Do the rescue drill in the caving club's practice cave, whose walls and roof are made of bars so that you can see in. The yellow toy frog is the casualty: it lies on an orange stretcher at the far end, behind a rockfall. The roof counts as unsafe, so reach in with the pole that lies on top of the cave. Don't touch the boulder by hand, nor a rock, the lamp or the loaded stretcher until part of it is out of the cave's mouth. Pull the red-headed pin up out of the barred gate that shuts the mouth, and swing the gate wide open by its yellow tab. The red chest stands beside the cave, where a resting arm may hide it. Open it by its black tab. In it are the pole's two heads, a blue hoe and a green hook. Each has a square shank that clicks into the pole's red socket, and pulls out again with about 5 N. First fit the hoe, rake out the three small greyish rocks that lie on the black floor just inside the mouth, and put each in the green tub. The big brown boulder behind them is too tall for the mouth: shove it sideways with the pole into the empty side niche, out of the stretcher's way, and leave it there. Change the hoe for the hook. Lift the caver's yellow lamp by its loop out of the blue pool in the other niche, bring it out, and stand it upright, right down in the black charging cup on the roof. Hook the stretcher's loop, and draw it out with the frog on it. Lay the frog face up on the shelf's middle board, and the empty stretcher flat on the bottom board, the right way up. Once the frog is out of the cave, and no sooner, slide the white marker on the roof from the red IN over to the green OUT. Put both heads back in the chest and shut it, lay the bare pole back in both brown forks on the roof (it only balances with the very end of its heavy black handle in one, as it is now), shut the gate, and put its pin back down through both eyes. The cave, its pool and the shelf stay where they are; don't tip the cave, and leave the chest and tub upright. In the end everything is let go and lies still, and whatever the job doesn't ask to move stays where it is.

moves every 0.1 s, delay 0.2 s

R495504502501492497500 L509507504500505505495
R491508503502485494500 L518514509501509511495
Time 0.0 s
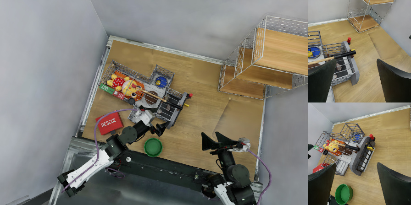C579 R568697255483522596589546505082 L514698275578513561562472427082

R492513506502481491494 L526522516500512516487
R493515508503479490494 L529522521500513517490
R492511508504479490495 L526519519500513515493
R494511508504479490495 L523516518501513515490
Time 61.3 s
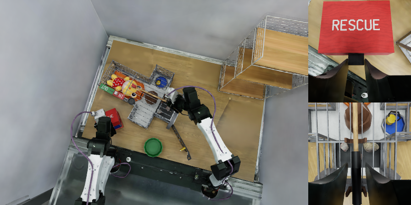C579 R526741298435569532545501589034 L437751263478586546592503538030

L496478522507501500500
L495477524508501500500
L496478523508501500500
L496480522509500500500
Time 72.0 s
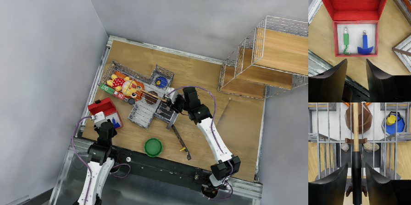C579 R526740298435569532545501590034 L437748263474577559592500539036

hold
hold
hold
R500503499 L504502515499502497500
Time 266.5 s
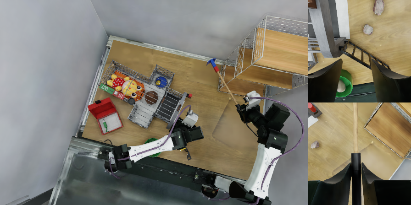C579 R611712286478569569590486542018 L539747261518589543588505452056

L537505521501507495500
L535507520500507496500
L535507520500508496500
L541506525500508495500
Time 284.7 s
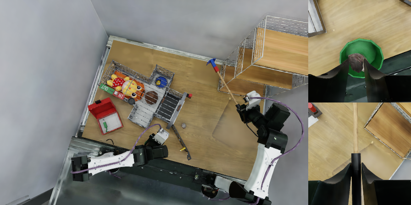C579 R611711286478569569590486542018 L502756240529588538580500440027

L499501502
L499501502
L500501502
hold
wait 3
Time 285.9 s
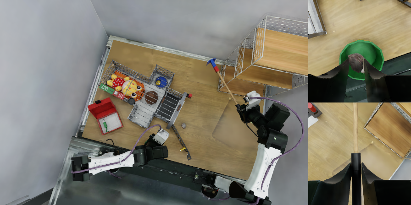C579 R611711286478569569590486542018 L502757241529587540580501440027

L504522501500500499490
L503518501500500499490
L502517500500500500490
L501513500
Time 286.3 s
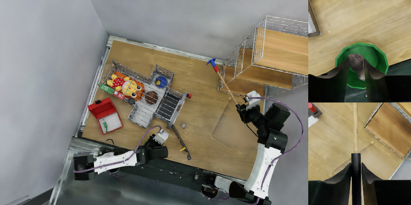C579 R611711286478569569590486542018 L502766240529587540580501440027

L500508500
L500503499499500501514
L500502499499501501512
L500502499499501501511
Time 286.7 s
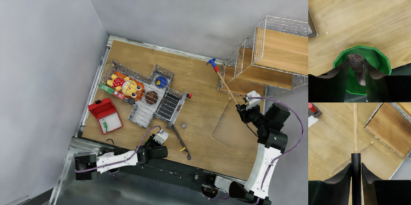C579 R611712286478569569590486542018 L503769240529587541580501441027

L500502499
L499502499
L499502499
L499502499
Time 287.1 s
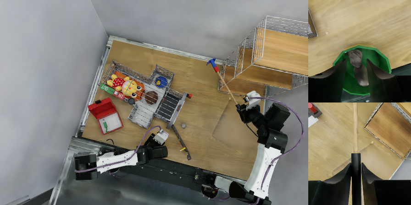C579 R611712286478569569590486542018 L503769240529587541580501441038

L492495498498501505500
L484488497498501509500
L486473497497501509500
L492457498497502506500
L512450504496502504500
L524451510494503504500
L531464514492503506508
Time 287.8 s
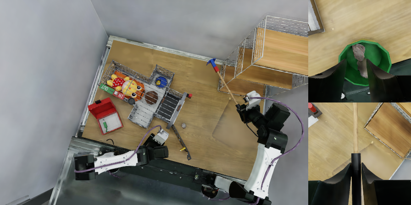C579 R611712286478569569589486542018 L501764240524588540580505440038

L530478516491503509508
L524488512491504509507
L525487512491504508505
L528485513491503507505
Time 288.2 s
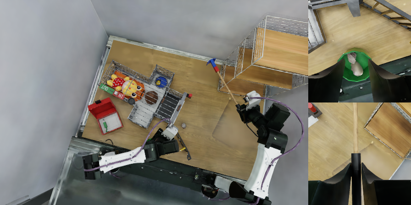C579 R611712286478569569589486542018 L513750246524590538581503441045

L523486510492503506500
L524491512491503506500
L523495512491503507500
L520495511491503506500
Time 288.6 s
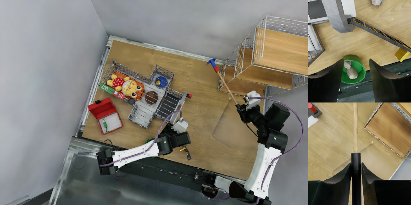C579 R611712286478569569589486542018 L524746252520592534581504441050

L523501514492503505505
L522507513491503506505
L523506513491503505500
L525514516491502504500
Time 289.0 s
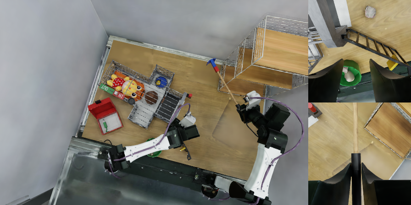C579 R611712286478569569589486542018 L532746256517594530580504441051

L521520515491502505500
L522522516492502504500
L516516511493502503500
L513516509494502502500
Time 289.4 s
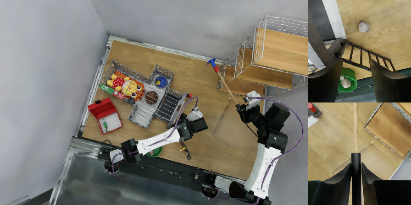C579 R611712286478569569589486542018 L543751263515595526580504441054

L510513507494502501500
L512511509495502500500
L511512509495502500500
L508512508495502501500
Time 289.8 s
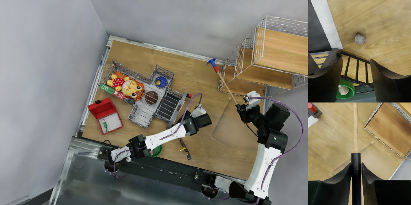C579 R611712286478569569589486542018 L548756266513596524580504441054

L504511504495502501500
L501509501496502501500
L498508499496502501500
L498509499496502500500
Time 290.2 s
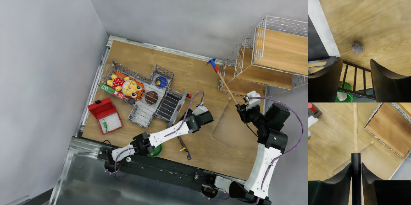C579 R611712286478569569589486542018 L552760269513596523581503441054

L498512499496502500500
L498513499496502500500
L500506500497502499500
L501502500497501499500
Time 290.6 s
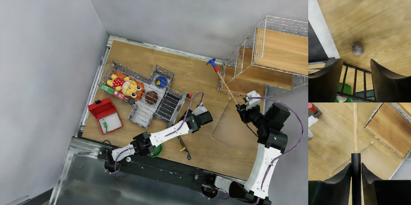C579 R611712286478569569589486542018 L551763269512597523581504441054

L500499500497501499500
L499499500497501500500
L499499500497501500500
L499499500497501500500
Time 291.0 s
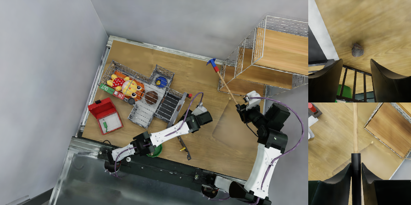C579 R611712286478569569589486542018 L551764269512597523581504441054

L499499500497501500500
L499499500497501500500
L499499500497501500500
L498500500497501500500
L498501499
L498502498
L499502498
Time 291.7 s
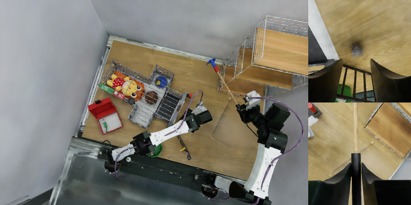C579 R611712286478569569589486542018 L552763269514597521580502441054

L499502498
L499502498
L499502498
L499502499
L499502499
L499502499
L499502498
L499502499
L499502499
L499502499
L499502499
L499502499
L502506499500501499500
L504509501501501498500
L504515500
L503519500
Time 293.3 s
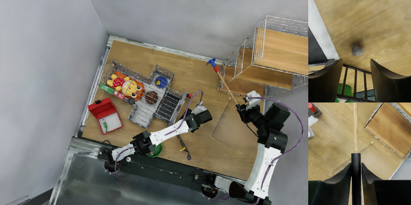C579 R611712286478569569589486542018 L551764269513597520580501440054

L502519500
L503517500
L503515500
L504513500
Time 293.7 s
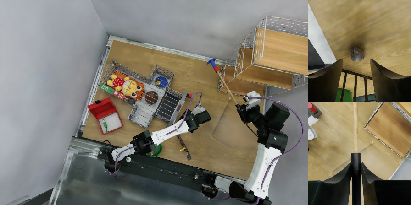C579 R611712286478569569589486542018 L551770269513597520580502440054

L503513500501500498500
L501513499
L501509499
L499507499500500500500
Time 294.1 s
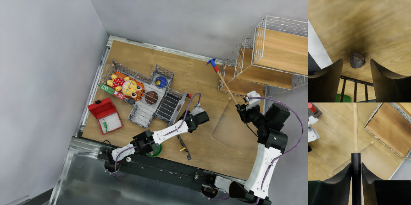C579 R611712286478569569589486542018 L551774269513597520580502440054

L501501500500500499460
L502499500500500499460
L502499500501500499460
L502499500501500499470
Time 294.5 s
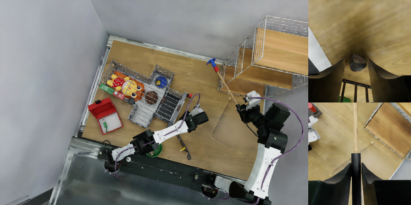C579 R611712286478569569589486542018 L550777269512597519580502440045

L502499500501500499470
L502499500501500499470
L495490498499500502490
L489482495498500505490
L487468494498500506490
L487458494498500505490
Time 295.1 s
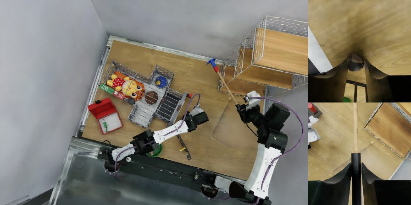C579 R611712286478569569589486542018 L550776268512597519580502440030

L487454494498500505490
L486453493498500506490
L491453495499501503490
L496457496500503501490
